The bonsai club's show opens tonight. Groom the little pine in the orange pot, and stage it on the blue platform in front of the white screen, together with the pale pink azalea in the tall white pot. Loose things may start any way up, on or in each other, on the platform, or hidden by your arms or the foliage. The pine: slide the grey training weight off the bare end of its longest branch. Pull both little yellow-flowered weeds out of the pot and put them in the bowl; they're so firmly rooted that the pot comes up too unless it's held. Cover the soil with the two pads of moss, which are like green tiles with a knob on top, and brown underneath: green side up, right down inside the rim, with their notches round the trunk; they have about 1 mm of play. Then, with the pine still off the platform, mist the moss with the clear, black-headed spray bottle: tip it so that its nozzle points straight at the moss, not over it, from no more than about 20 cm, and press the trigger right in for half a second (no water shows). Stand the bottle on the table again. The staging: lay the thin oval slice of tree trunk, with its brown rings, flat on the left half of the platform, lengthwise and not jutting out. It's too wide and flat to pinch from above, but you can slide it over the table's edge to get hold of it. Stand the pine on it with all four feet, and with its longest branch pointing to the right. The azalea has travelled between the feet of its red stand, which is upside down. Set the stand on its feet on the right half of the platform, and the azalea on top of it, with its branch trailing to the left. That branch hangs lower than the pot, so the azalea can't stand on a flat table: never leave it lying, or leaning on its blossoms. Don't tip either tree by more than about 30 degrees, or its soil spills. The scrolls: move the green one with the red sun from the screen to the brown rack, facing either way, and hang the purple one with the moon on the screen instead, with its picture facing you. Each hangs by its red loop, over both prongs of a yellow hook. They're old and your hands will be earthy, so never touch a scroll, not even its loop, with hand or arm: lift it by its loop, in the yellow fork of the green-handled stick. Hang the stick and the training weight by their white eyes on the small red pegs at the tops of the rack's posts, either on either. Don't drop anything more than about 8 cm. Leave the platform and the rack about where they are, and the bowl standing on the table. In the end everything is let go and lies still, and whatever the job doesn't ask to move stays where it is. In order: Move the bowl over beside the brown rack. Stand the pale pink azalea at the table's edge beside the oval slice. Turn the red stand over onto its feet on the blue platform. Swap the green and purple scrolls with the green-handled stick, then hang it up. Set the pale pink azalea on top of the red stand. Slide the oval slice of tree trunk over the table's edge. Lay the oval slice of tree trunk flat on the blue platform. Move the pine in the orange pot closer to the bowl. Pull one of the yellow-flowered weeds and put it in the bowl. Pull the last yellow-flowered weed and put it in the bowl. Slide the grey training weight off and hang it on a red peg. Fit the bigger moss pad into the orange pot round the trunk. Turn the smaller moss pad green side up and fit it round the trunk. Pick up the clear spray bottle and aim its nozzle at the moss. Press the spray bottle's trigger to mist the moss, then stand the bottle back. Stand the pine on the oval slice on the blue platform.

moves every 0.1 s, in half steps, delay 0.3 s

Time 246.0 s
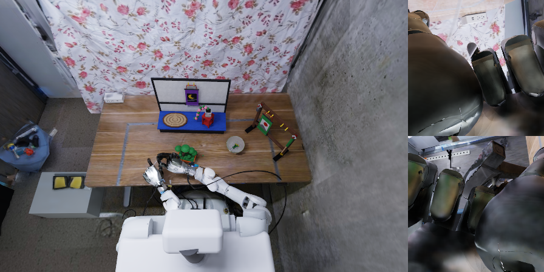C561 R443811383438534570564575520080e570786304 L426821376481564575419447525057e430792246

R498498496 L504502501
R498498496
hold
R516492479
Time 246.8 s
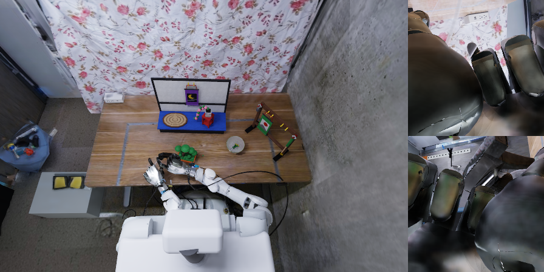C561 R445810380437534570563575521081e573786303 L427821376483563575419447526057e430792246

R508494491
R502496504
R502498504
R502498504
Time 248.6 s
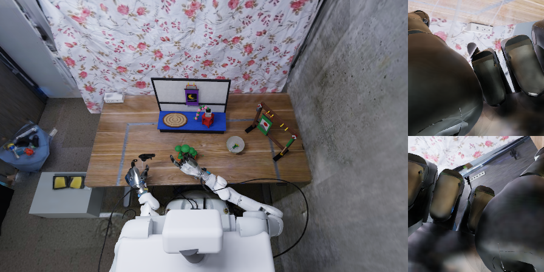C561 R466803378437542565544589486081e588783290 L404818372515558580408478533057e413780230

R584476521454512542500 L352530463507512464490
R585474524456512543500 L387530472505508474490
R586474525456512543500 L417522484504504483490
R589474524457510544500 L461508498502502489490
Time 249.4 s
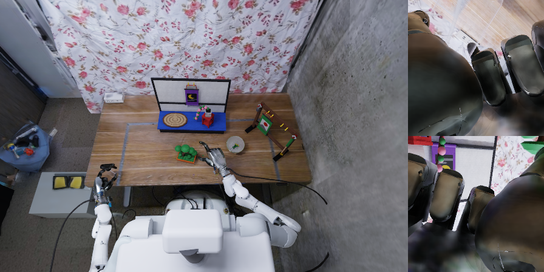C561 R501795388421539548485563424081e603774276 L362825361549536580413518546057e398770227

R593474529465508551500 L497496501
R596476529467508550500e526466486
R599474531467508550500e525466488
R597476530468508553500
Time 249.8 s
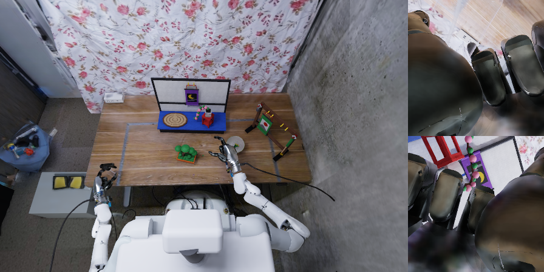C561 R519790394412521543463528412081e609768271 L362825362549536580413517546057e398770227

R597474530471508555500
R592478527476508551500
R588478526479508546500
R566484519484508535500
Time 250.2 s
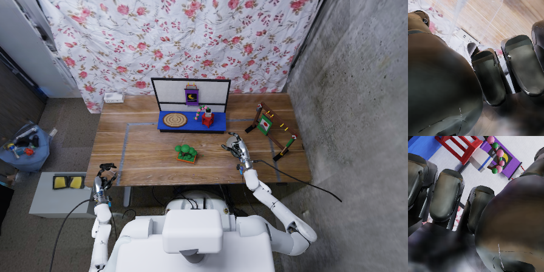C561 R538786400411497546455489411081e612762268 L362825362549535580413517546057e398770227

R548486514491506525500
R522494507496502514500
R511498502
hold
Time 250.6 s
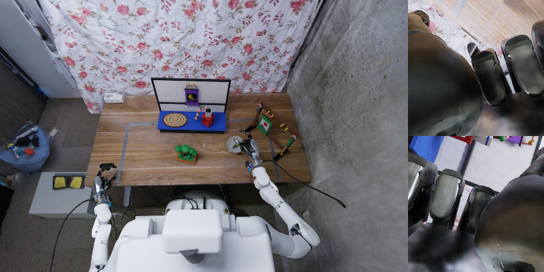C561 R553782405417478552458463417081e613761265 L362824362549535580413517546057e398770227

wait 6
L497508501499502509490
L494516498499504516490
L496520499498502511490
L499520502
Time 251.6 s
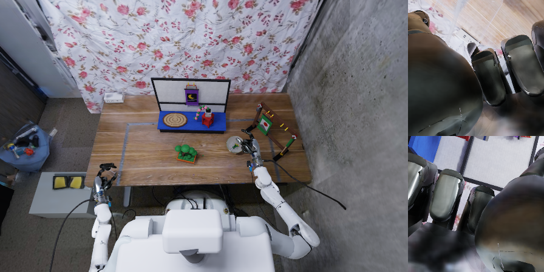C561 R555782405419475552459461418081e613761265 L362825362548536580413516546057e398770227

L502512504
L502506504
L503504502
L502504501
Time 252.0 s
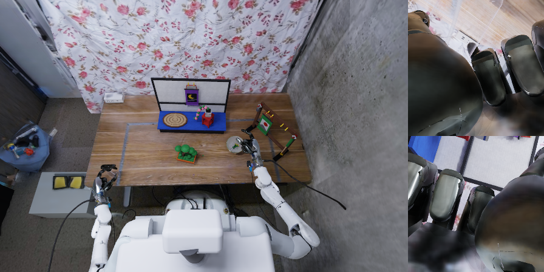C561 R555782405419475552459461418081e613761265 L361828361547540579412511546057e398771228

L503504499
L503504499
L502504501
L502504501
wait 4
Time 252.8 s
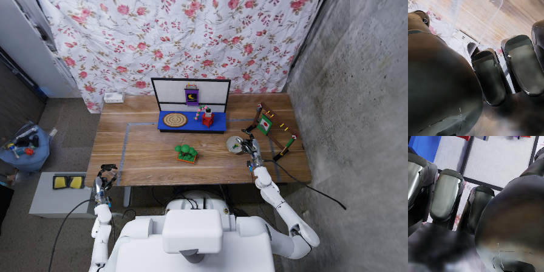C561 R555782405419475553459461418081e613761265 L361828362547540579412511547057e398771229

hold
L501502498500502500524
L501502498500502500524
L500500500500500500514
L498492503
L498492503
L497494501
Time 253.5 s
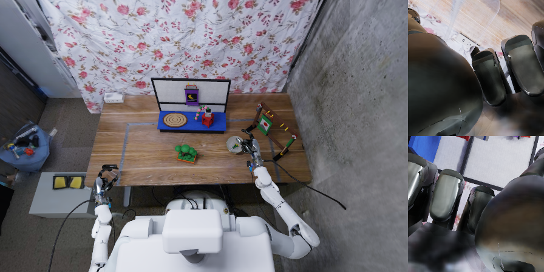C561 R555782405419475553459461418081e613761265 L361829361548540578413512547074e398771229

L497494501
hold
hold
L490490482
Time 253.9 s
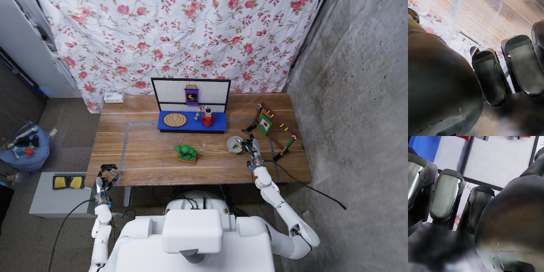C561 R555782405419475553459461418081e613761265 L361829362547540578413511547075e398771229

L480482465
L473482454
L473484449
L486492467
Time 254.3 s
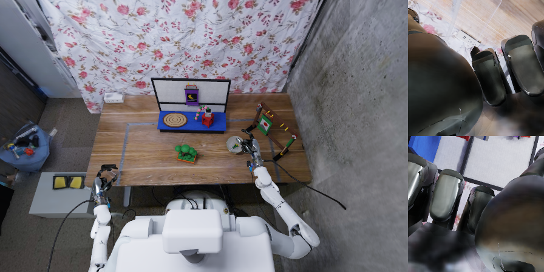C561 R555782405419475553459461418081e613761265 L361827361547539579413511547075e397771228

L495502485
L502504497
hold
hold
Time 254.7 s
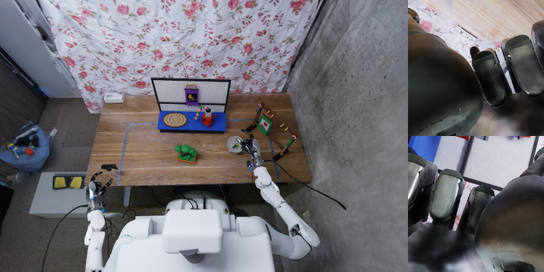C561 R555782405419475553459461418081e613761265 L355824353547540579412511547075e397766223

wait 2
L503490488502504511460
L505476477506508520460
L515454459509512534485
L526442445512516548500
L557442453515518555500
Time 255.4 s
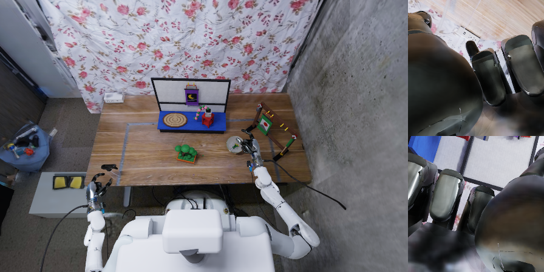C561 R555782405419475553459461418081e613761265 L357822352547541578413506550043e397765222

L579448466515520558500
L596456491516522556500
L597466508518522557500
L601472525518522557500
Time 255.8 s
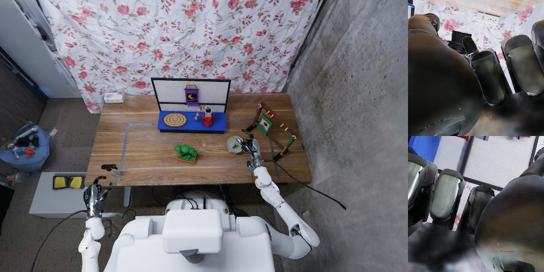C561 R555782405419475553459461418081e613761265 L366812344540551576425470559035e399761216

L603476536518520557500
L603476543520522558500e524530511
L605476544521522556500e521532516
L600476548522522555500
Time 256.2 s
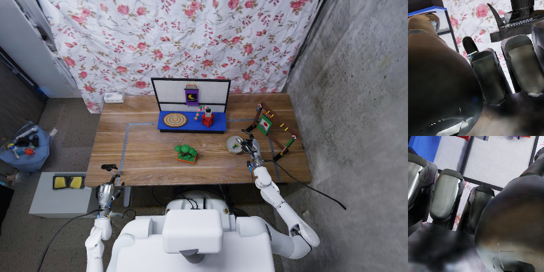C561 R555782405419475553459461418081e613761265 L386807345529558576457437565035e403761214

L604478549521524556500
L603482550520524558500
L605482551520524558500
L605486551520524558500
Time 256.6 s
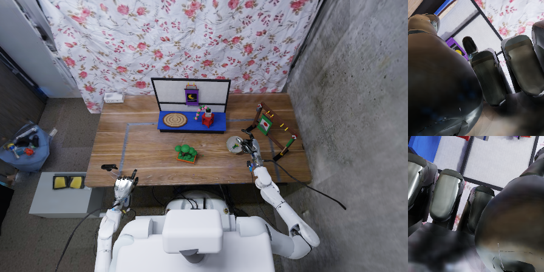C561 R555782405419475553459461418081e613761265 L407805353516559579500420560035e405766216

L607486553520524558500
L607490553520526558500
L609492552521526556500e453512565
L607498553520526558500e451510575
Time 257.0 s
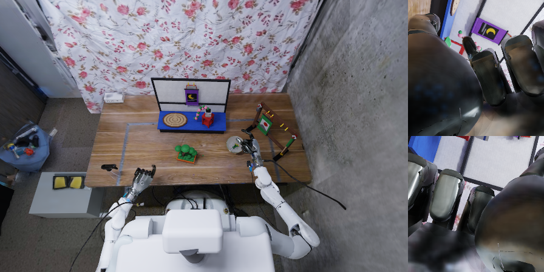C561 R555782405419475553459461418081e613761265 L427805362504554584545424547035e402770223

L609504549520528561500
L604512553521528559500
L602520557520526558500
L587528557519524555500
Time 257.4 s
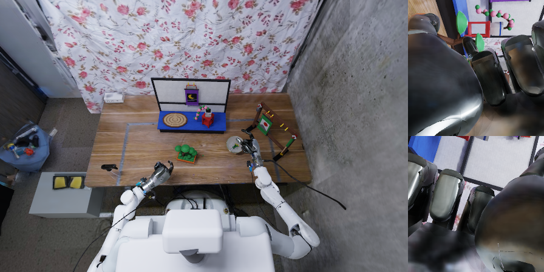C561 R555782405419475553459461418081e613761265 L448808372497544590580448528035e395772235

L576530556518524552500e476508618
L548528548513518539500e476498599
L525520538510514528500
L508508524507506514500
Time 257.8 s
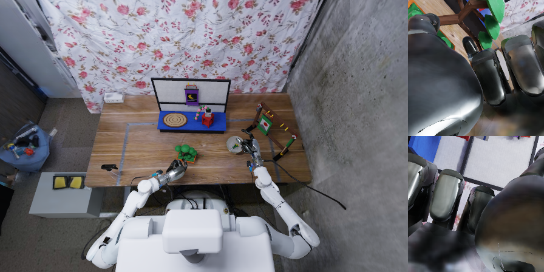C561 R555782405419475553459461418081e613761265 L466816381497532595598484509035e390776253

L505500510
L502496504e493494510
Le493494507
hold
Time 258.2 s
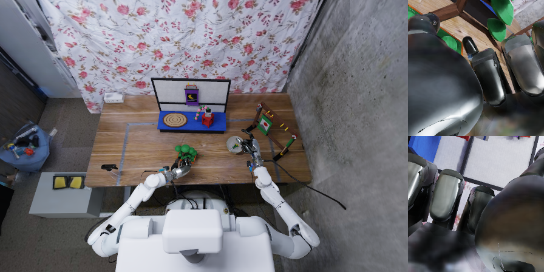C561 R555782405419475553459461418081e613761265 L471820387499526596600500501035e388776265

hold
hold
L501502513
L503506525
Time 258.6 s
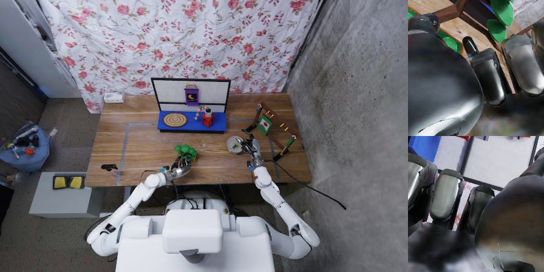C561 R555782405419475553459461418081e613761265 L471820387499526597600500501035e387776266

L500508536
L501506539e493494543
L500506536e491490544
L494504534
L495502523
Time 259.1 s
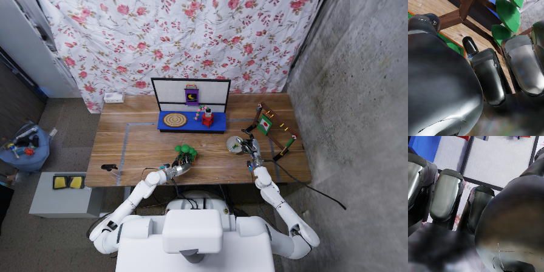C561 R555782405419475553459461418081e613761265 L471822391499526596600500501035e389777270

L499500509
hold
hold
L501502498500502500466
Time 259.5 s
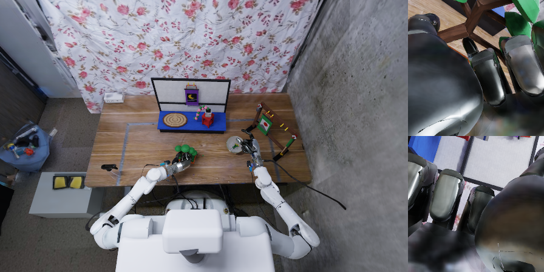C561 R555782405419475553459461418081e613761265 L471822397499526597600500501035e388776275

L500500500500502500466
L499500502500500500488
L499500502500500500488
L499500502500500500488
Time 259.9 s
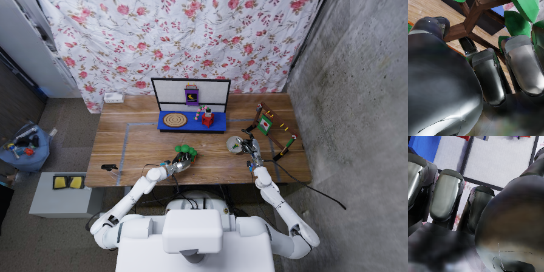C561 R555782405419475553459461418081e613761265 L471822396500526597600500500014e388776275

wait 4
L500480500
L499458502
L488444540
L479440577503498499490
L468432604504494501490e500484574
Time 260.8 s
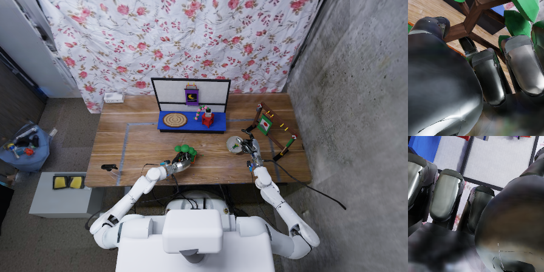C561 R555782405419475553459461418081e613761265 L471822396500527596600500500014e388776276

L469422611507494500490e501480579
L466420611506494502490
L467424610504494501490
L469426611506494499490
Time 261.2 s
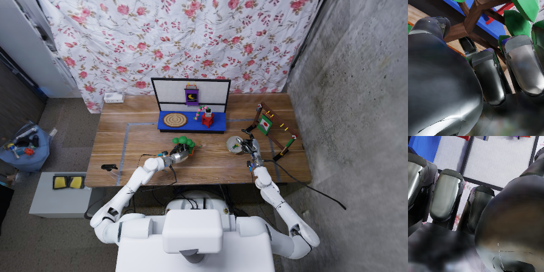C561 R555782405419475553459461418081e613761265 L468814407499529596600500502014e387774284

L464432610506492499490
L462452614506488499490
L463468616503488499490
L470488612503488499490e537474579
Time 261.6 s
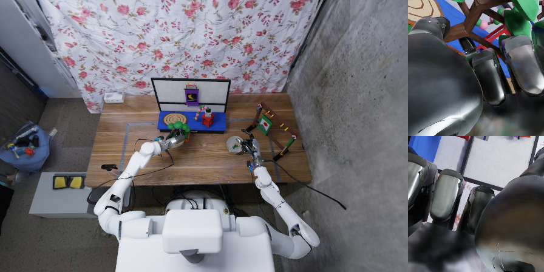C561 R555782405419475553459461418081e613761265 L459802430493527596600501506014e390770300

L473490611504488498490e543470578
L477492587503490499490
L484490566503492499490
L499488535
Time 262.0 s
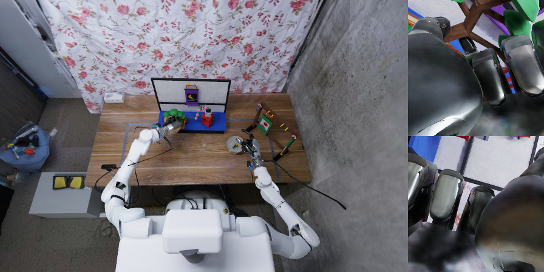C561 R555782405419475553459461418081e613761265 L451801451485527595599501515014e396767314

L506488513
L507488504
L505492503
L505492503
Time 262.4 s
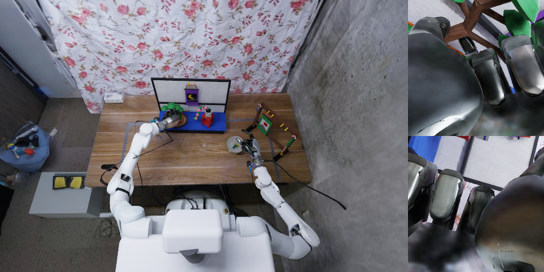C561 R555782405419475553459461418081e613761265 L447801461480526594598501520014e402764322

L506492502
L504494501
L502496501
hold
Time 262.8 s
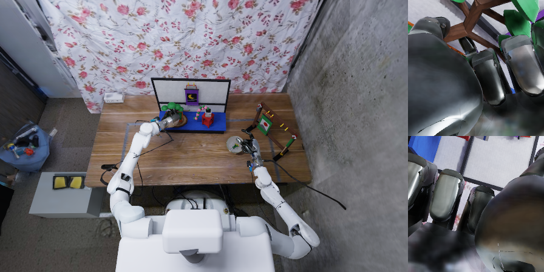C561 R555782405419475553459461418081e613761265 L447800462480526594598501520014e402764322

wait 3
L502510501499504502490
L504520501499506502490
L503522499
L501520498
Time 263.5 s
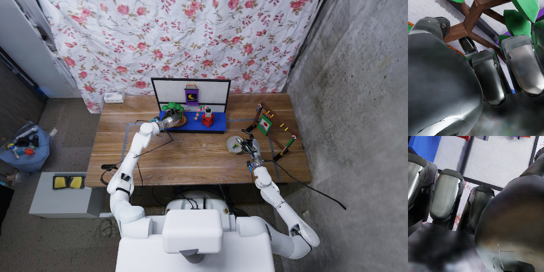C561 R555782405419475553459461418081e613761265 L448800462481526595598501519014e402764322

L500512500
L501508498
L501504498
L501506498
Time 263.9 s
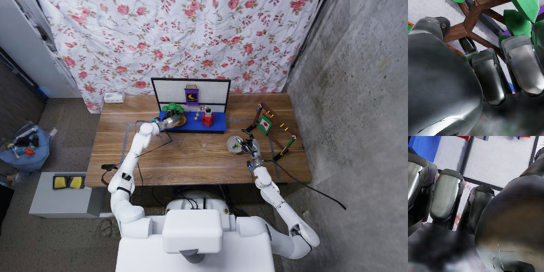C561 R555782405419475553459461418081e613761265 L448803462483526595598502517014e403764323

L501506498
L501504498
L501504498
L501504498
L501504498
L501504498
L501504498
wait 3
L501502498499500502521
L501502498499500502521
L500502500500500500514
L497496501
L497498501
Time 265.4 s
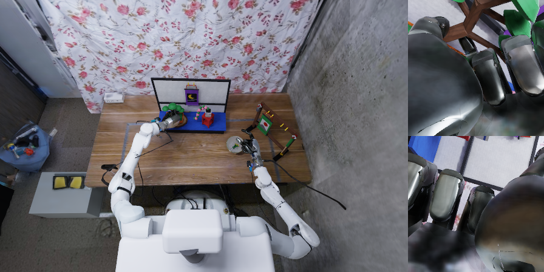C561 R555782405419475553459461418081e613761265 L448804462483526595598502517021e403764323

L497498501
L496496502
L497498501
hold
L501492479
L506488458
L509490446
L508492443
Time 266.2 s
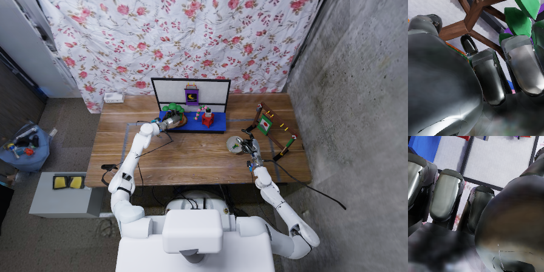C561 R555782405419475553459461418081e613761265 L449803461483526595598502517029e402764322

L504498464
L500504486
L498504496
hold
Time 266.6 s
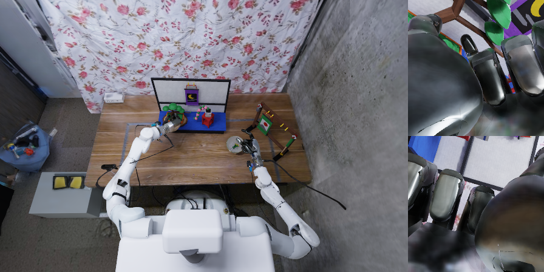C561 R555782405419475553459461418081e613761265 L450800452483526595599502517029e397766315

hold
hold
L495496478500500500539
L490492453500500500539
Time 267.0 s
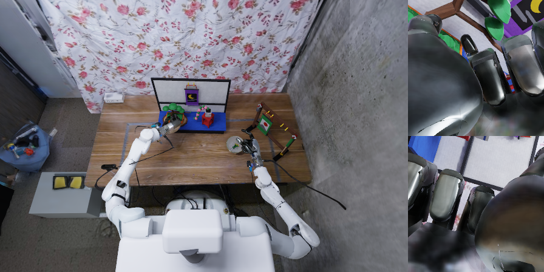C561 R555782405419475553459461418081e613761265 L450801451483526595599502517029e396767314

L483494427499500502517
L481496409
L479496400
L477498399
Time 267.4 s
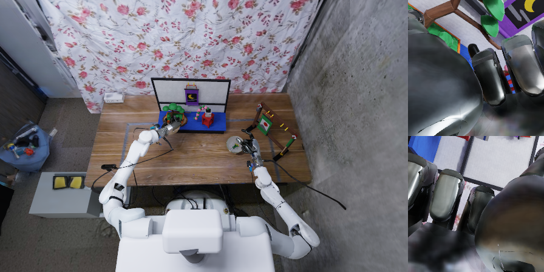C561 R555782405419475553459461418081e613761265 L449798445483526595598501517066e392767309

L480504413e449470431
L485506428e456468443
L488506459
L494506484
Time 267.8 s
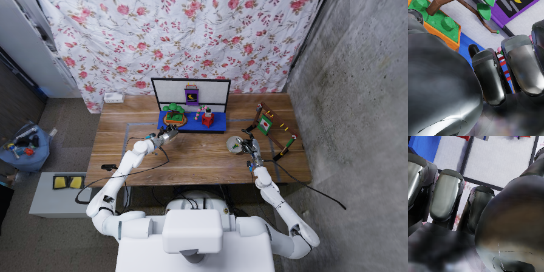C561 R555782405419475553459461418081e613761265 L446795428483526595598501518067e383765295

L501504496
hold
hold
hold
